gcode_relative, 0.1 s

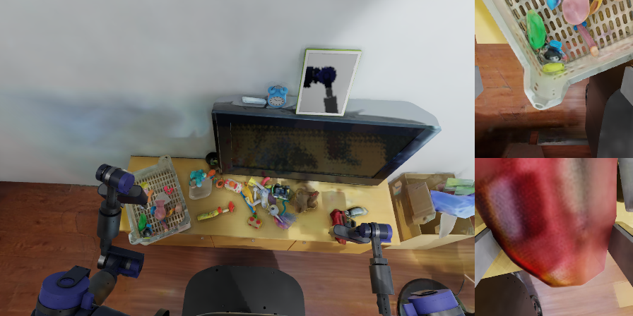R 386 -465 17, 13 -3 -99, -25 -97 -1, 67. L 412 473 303, -2 1 -100, -3 -100 -1, 90. Camera 56 34 1436, 47 2 -88, 4 -100 0

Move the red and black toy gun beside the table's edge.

T1 G91 G1 X2.8 Y-2.8 Z12.2 A0.1 B-0.2 C-0.3 S60.4
